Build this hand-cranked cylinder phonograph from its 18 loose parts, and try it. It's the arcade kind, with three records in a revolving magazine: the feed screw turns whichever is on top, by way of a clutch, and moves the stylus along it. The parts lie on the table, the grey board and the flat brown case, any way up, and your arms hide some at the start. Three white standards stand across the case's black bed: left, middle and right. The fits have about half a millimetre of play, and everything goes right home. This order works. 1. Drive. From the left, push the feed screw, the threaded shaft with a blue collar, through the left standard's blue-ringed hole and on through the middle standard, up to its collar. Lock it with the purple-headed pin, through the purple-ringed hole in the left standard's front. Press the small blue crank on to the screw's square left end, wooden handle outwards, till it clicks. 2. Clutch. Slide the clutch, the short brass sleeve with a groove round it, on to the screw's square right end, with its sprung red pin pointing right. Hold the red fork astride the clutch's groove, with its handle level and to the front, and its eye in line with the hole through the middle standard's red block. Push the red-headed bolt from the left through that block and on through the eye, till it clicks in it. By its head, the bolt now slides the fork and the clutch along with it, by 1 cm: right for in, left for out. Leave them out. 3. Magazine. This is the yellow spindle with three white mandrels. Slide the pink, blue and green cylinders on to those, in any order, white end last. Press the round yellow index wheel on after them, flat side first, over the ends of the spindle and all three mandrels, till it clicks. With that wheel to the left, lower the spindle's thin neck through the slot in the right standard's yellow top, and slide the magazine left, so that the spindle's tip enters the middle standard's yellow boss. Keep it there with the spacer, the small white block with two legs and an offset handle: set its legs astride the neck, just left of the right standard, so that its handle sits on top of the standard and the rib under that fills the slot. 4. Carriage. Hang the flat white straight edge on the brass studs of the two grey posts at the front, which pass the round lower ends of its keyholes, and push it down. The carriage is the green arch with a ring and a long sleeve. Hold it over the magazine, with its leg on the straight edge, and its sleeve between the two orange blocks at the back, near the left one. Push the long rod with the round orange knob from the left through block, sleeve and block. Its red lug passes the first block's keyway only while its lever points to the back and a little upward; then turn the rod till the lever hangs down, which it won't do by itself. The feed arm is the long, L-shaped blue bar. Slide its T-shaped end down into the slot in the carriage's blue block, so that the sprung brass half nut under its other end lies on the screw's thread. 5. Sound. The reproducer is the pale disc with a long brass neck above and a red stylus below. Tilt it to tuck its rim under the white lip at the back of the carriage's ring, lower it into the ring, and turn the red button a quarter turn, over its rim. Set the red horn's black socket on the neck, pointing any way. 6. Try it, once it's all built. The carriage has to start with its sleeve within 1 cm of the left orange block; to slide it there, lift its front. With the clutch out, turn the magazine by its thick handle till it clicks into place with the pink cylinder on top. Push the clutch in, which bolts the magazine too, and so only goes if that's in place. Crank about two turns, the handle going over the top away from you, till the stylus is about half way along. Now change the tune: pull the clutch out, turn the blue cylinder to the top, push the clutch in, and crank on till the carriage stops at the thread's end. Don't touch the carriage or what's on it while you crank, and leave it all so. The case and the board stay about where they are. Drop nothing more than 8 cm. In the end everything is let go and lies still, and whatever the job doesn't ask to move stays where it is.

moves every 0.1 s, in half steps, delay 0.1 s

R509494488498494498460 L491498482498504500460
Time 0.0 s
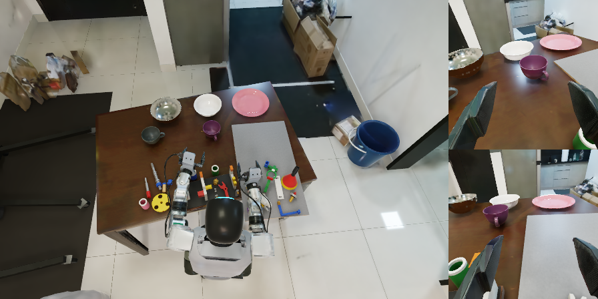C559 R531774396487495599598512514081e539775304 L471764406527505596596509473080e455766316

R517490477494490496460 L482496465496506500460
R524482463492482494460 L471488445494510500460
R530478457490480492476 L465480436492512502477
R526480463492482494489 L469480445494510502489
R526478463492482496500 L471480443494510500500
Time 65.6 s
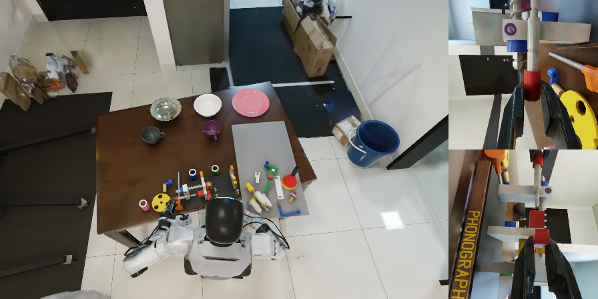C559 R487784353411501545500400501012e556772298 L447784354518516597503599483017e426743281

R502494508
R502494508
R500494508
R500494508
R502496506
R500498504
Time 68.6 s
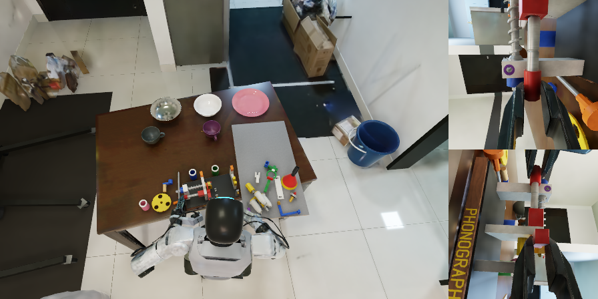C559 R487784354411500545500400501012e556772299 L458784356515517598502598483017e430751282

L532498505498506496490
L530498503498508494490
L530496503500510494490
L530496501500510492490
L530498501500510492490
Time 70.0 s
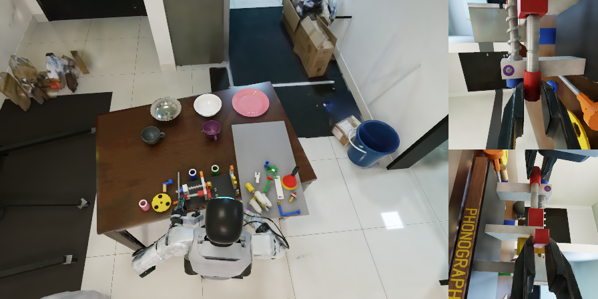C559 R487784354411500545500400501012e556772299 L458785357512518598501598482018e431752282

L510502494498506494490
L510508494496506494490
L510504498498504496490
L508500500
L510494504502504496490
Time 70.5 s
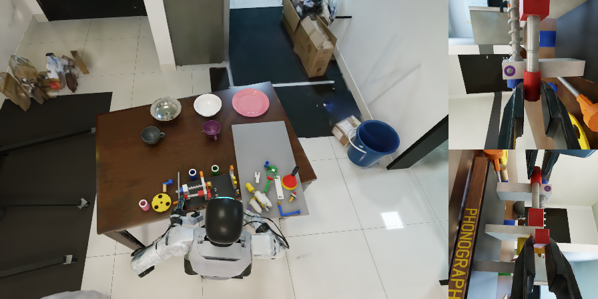C559 R487784354411500545500400501012e556772299 L458784357514517597502598482018e430751282

L512486505504504496490
L512486505504504496490
L514488503504506496490
L518488501504506496490
L516496497502506496490
L516502493498506496490
L516502493498506496490
L514500495500506496490
L512496499500504496490
L516498501
L522500503500502498490
L524502503
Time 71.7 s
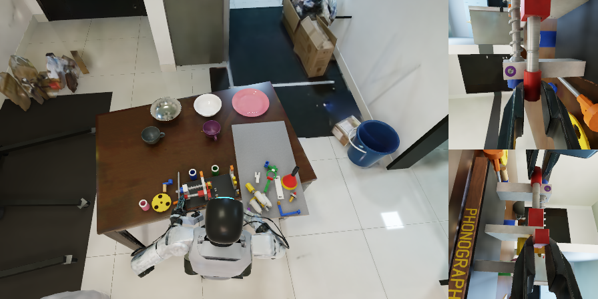C559 R487784354411500545500400501012e556772299 L458784357514518597503598482018e431751282

L524502503498502500490
L516502501
L514504499
L512502499
L512502501
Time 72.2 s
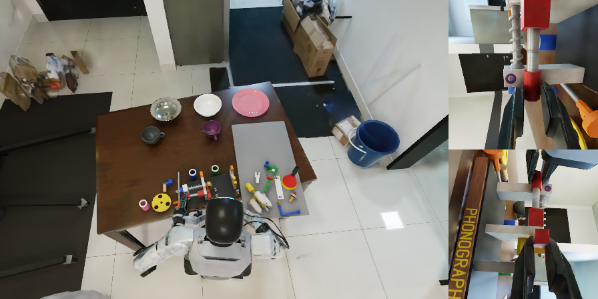C559 R487784354411500545500400501012e556772299 L460784357513517598502598483017e432753282

L512502501
L512502501
L512502501
L512502501
L512498499498506496490
L510496498500506496490
L510502496496506496490
L512506493496506494490
L512502497498506496490
L510500500498504496490
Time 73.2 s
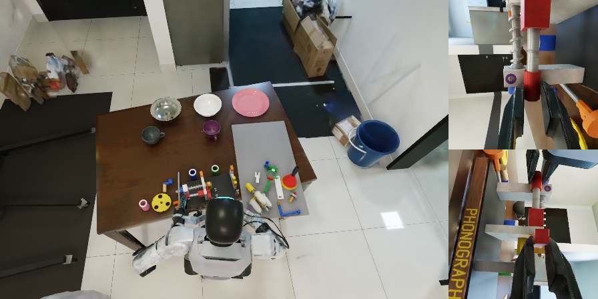C559 R487784354411500545500400501012e556772299 L460784357514518597502598482017e431753282

L512492503502504496490
L512484505506506496490
L516484503506506494490
L520486501506508494490
L518492499502506494490
L518498495500506494490
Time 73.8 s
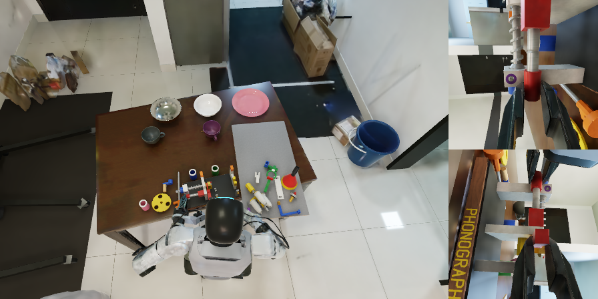C559 R487784354411500545500400501012e556772299 L460784357514518597502598482017e431752283

L518500495498506494490
L516498497500506496490
L514498499500504496490
L514496499500504496490
L514496499500504496490
L514498499500506496490
L514496499500506496490
L514498499500506496490
L514498499500506496490
L512498499500504496490
L510496500
R502504496 L510498502
R502510494498496498490 L510500504500500500490
R500508492 L516498503
R496508490498494498490 L520498505
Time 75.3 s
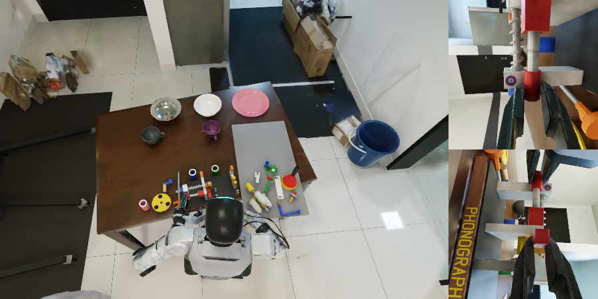C559 R487784354411500545500400500012e556772299 L461784357514518597503598481017e432753283

R496506490498492500490 L524496507502504498490
R493506488498492500490 L528496507
R491504488496490500490 L534496506502506496490
R494504490496492500490 L526496507
R494504490496492500490 L516496505
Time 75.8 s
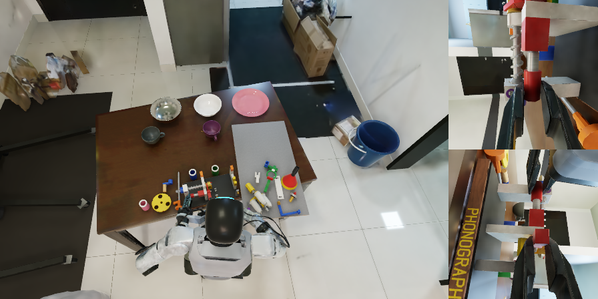C559 R487784353410500543500400500012e556772300 L466784358516518597504598481018e433755284

R495504488496492500490 L516496503
R495504488496490500490 L518496503502502500490
R493504488498490500490 L518494505
R493504486496490500490 L516494505
R495504488496490500490 L508494504
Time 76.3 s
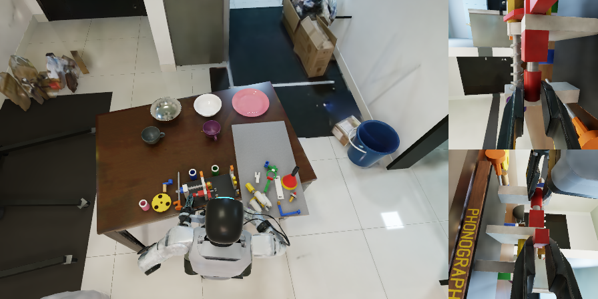C559 R487784353408500540500400500012e557771302 L468784358515518597504598481018e435757284

R495504488496494500490 L508494502
R493504488496500502490 L508494502
R493504488 L508494502
R496504490 L508494502
R496504490 L508494502
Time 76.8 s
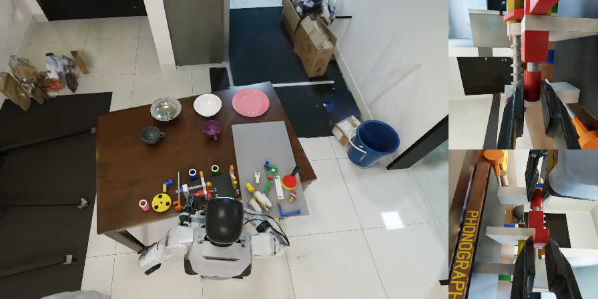C559 R487784353409499541501400501012e556772301 L468784358515518597503598481018e435757284

R496504490 L508494502
R496504490 L508494502
R496504490 L508494502
R498502490 L508494502
R498502492 L508494502
R502504498500498498490 L502496502
R506504504500500498490 L496498502502500500490
R506504504 L496498502
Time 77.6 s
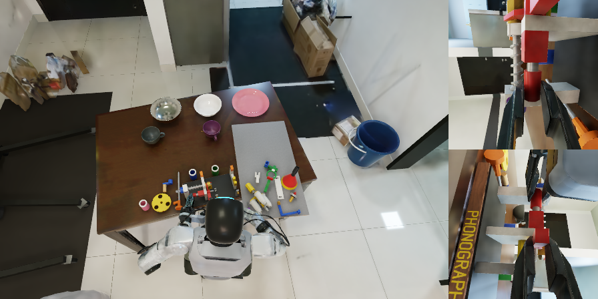C559 R487784353409500541501400501012e556772301 L468784358515518597503598481018e435757284

R504504504 L490500500500498502490
R504506502 L484502501
R504506502 L484502501500496504490
R504506504 L486500501500494502490
R504506504 L486500501500494504490
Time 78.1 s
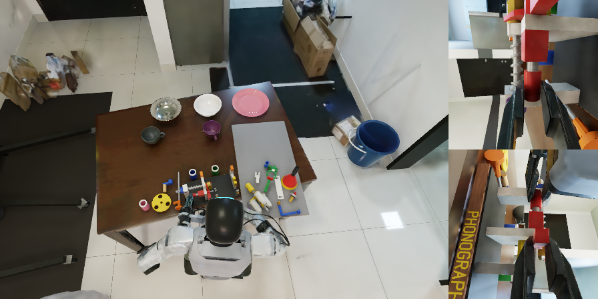C559 R487784353408500540501400501012e556772301 L468784358517518597503598481017e434757285

R504506502 L486500501500494504490
R504504502 L488500501500494504490
R504504502 L488500501502494504490
R502504502 L488500501
R502502502 L488500503
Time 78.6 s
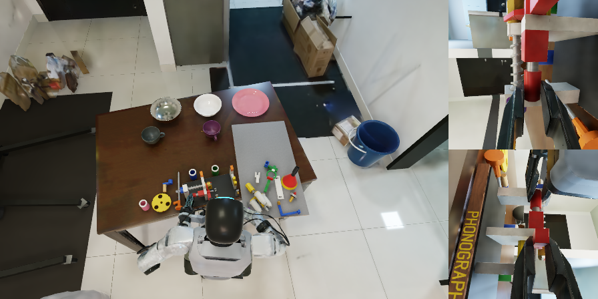C559 R487784353408499540501400501012e556771302 L468784358516518597503598481017e434757284

R502502502 L490500502
L490500502
L490500502
L490500502
L490500502
L494500500500498500490
R500500500 L500500500
R500500500500500500517 L500498500500500500517
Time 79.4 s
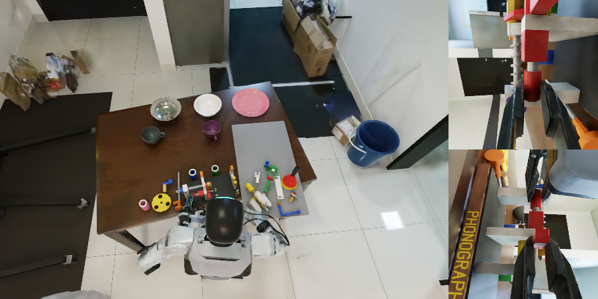C559 R487784353408500540501400501012e556771302 L468784358516518597503598481017e434757284

R500500500500500500517 L498498500500500500517
R500498500500500502513 L502500500500502498512
R500496500 L508500500
R500496500 L508502500
R500496502 L508504498
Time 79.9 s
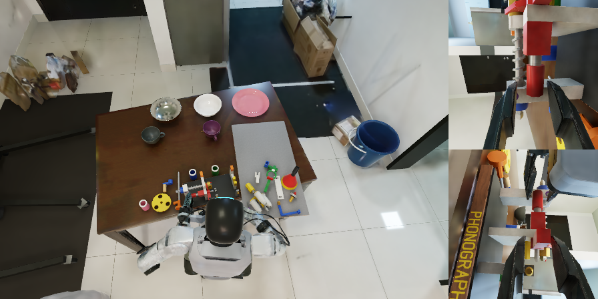C559 R487785353408501539500400502028e556771302 L466783358514517598502598483033e434757284

L506504498
L504504500
L502502500
hold
hold
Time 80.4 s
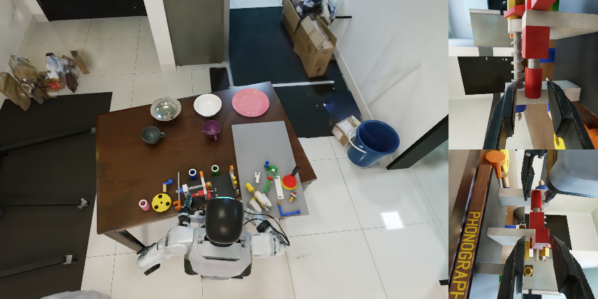C559 R487785353408500539501400502028e557771301 L467784358515517597504598482033e434756284

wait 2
R516498493 L489498486
R533498486 L479496473
R553500478501500488507 L462488466496496490516
R559500477503498478507 L457482468493490478516
R559502479504496458500 L455478484486482461509
R553504484504494446500 L458476498484476449500
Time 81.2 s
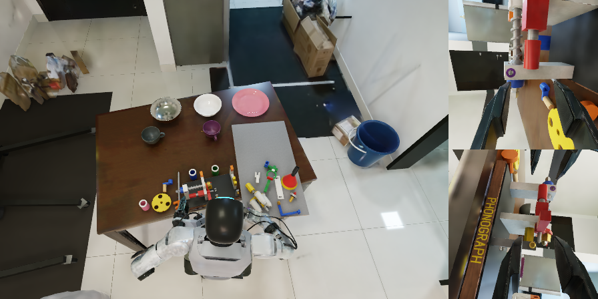C559 R497786349409510539489401501035e564767298 L460783352512522597511597477048e431750279

R551506486505492440500 L456474504481474443500
R553508488505494438500 L456476504479472441500
R555510487505494434500 L456476506477474441500
R558508489505494434500 L456476506477474439500
R558510489505494434500 L454474506477474441500
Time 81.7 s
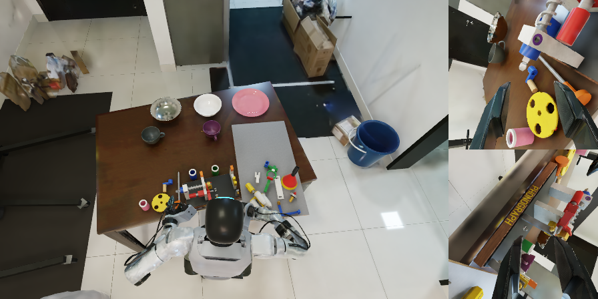C559 R509789346421551535445417497035e574758297 L450779352504535594554578468049e429743274

R560512489505494434500 L456472506479472441500e507486478
R562512489505494432500 L456474506479472441500e507492484
R562512489505494432500 L452476504477472443500
R563514487503496432500 L452478502475472443500
R563516487503496432500 L452478502475472443500
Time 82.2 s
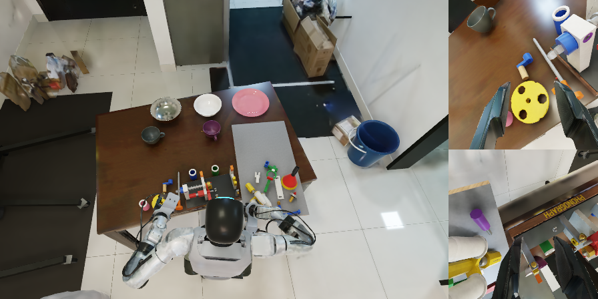C559 R522791344454582534412454491035e578750301 L441775353505550587587540472049e429739271

R559514487501496438500 L454482500478474451500
R553512488502496446500 L458484500480476457500
R544510490502498458500 L464486500484480467500
R536508494502498466500 L470488501489484472500
R524504501503500478500 L478492501493490484500
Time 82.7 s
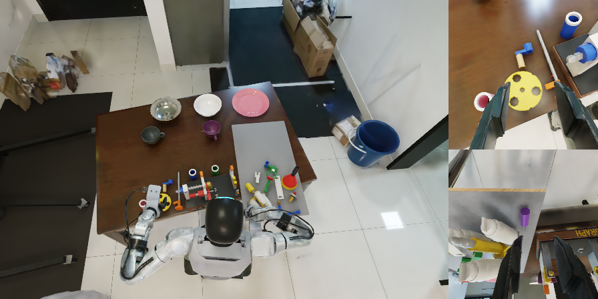C559 R532794341487593533401491487035e577750305 L434772352510560579599505485049e427737273

R516502503503500488500 L484494501498494494500
R510500504502502494500 L488494503
R510498506 L490494502
R510500506 L490496502
R508500506 L490496502
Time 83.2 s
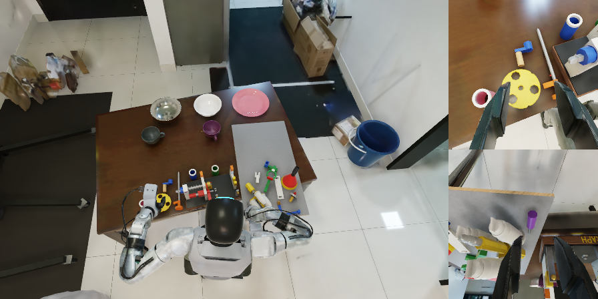C559 R533794340493594533401497486035e576750306 L432772352511562578599499487049e427737273

R508500506 L492496500
R506500506 L494498500
R504500504
R504498504
hold
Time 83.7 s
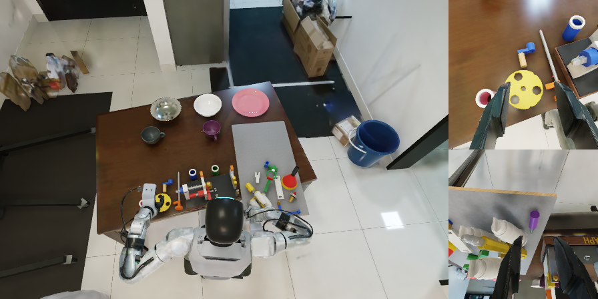C559 R534794340494594533401498487035e576750306 L431771353510561578599500488049e427736273

hold
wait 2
R500514504
R498528508
R498538510
R498536508
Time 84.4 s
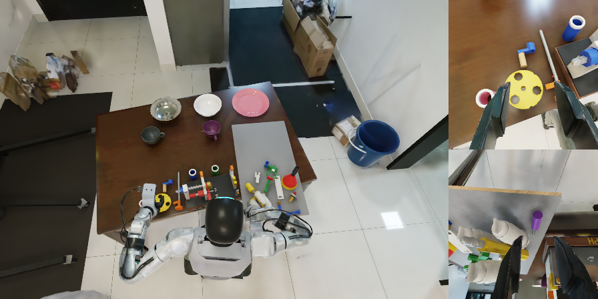C559 R534796342495594534401499487035e576751306 L431771353510561578599500488049e427736273

R500532506500500498500
R500526502
R500522500
R498520500
R496520500
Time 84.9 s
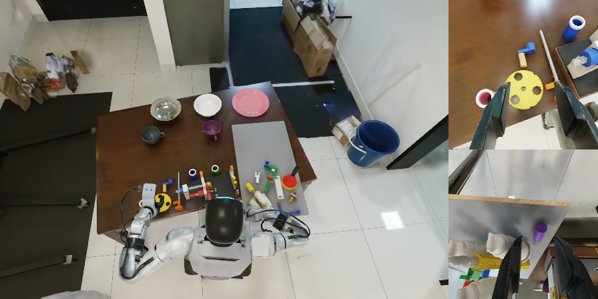C559 R534802344496594535401500488035e574754306 L431771353510561578599500488049e427736273

R496520500
R498514500
R498510498
R498506496
R498504496
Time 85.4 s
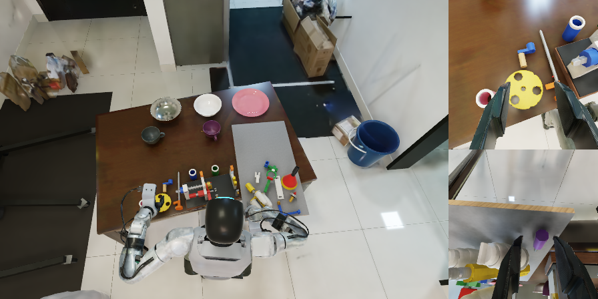C559 R534804344496594535401500488035e574755306 L431771353510561578599500488049e427736273

R498502494
R498502494
R498502496
hold
hold
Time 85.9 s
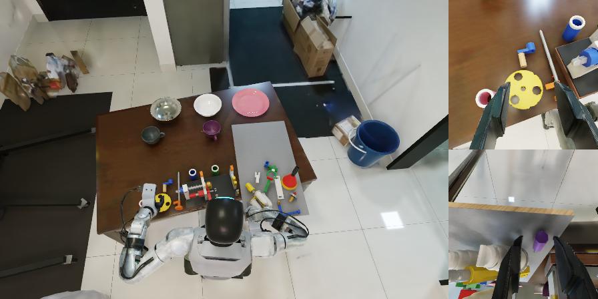C559 R534805344496594534401500488035e574755306 L431771353510561578599500488049e427736273

hold
R498500500500500500471
R498500500500500500471
R500500500500502500483
R500500500500502500494
R500500500500500500494
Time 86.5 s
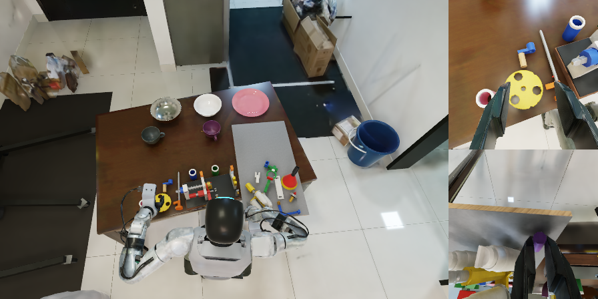C559 R534805344495594534401499487012e574755306 L431771353510561578599500488049e427736273

R500500500500500500494
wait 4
R500480500
R500460500
R482434499499500516490
R466420498497498530490
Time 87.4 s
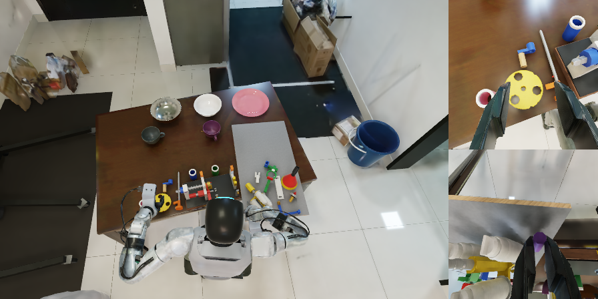C559 R534801344495594535401499487012e574754307 L431771353510561578599500488049e427736273

R430420493498498544490
R399424491496496554490
R377438488497496556490
R375446490496498550490
R373460488496500544490
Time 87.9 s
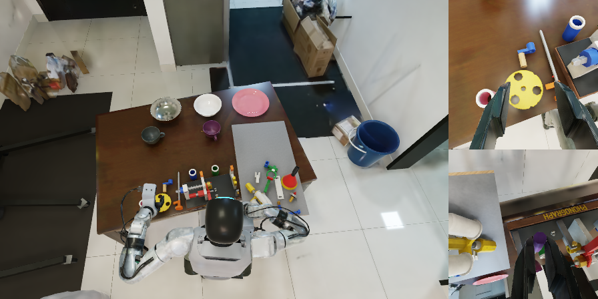C559 R515786342463587533407466485012e572754310 L431771353510561578599500488049e427736273

R377470488496500538490
R377480490497500532490e422544536
R378486494499500530490e417536532
R377494492499500526490
R375498492499500526490
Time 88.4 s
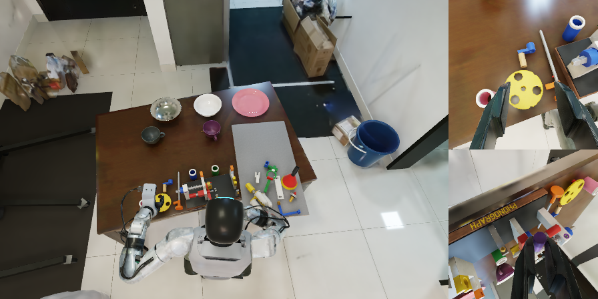C559 R486779339438573530422440485012e555765317 L431771353510561578599500488049e427736273

R388502493499498522490
R400506499501498518490
R435506519502500508490
R464504538
R485500531
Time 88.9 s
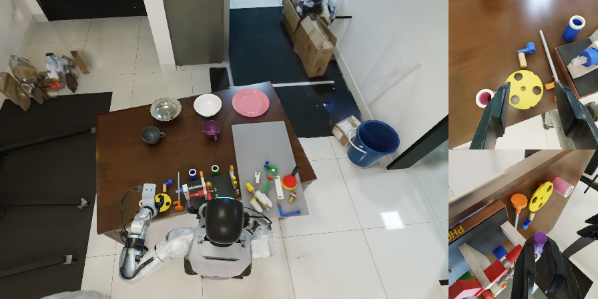C559 R465780340429564529431430485012e539769319 L431771353510561578599500488049e427736273

R491496512
R494494500
R494492498
R494490498
R494492498
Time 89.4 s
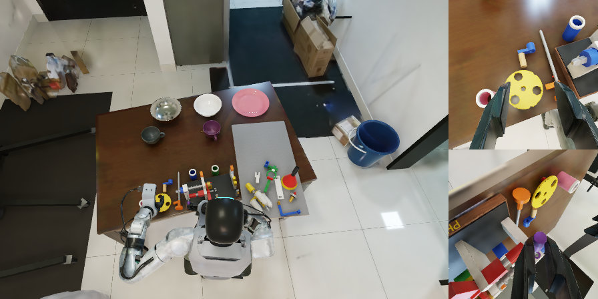C559 R464781343430564530430430485012e539767321 L431771353510561578599500488049e427736273

R496494498
R496496498
R498496498
hold
hold
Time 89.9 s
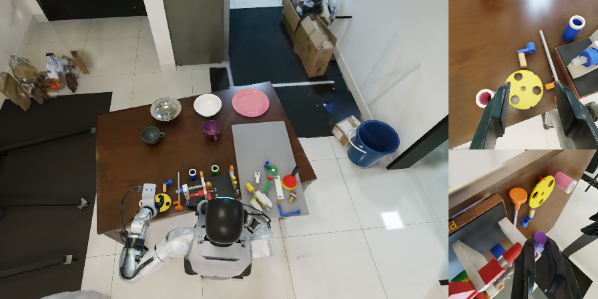C559 R464780343429564530431430485012e538767321 L431771353510561578599500488049e427736273

hold
R498498504
R496498508
R494500510500500502490
R495502512
R495502516
R495500518
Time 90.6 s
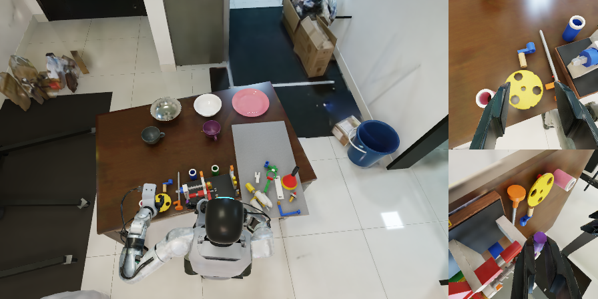C559 R463779345428563530431429484012e538767322 L431771353510561578599500488049e427736273

R495502520
R495502520
R495502522
R495500520
R495500520
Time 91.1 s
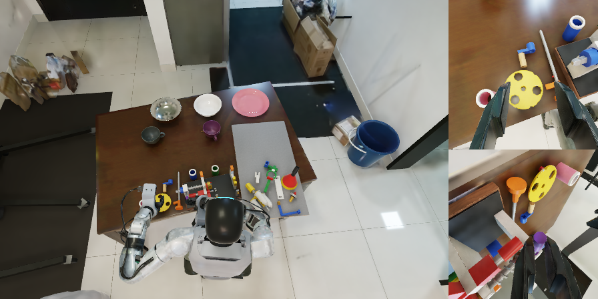C559 R462779349428563530431429484012e537765324 L431771353510561578599500488049e427736273

R495500520
R495500520
R495500520
R497500516
R499500512500502500490
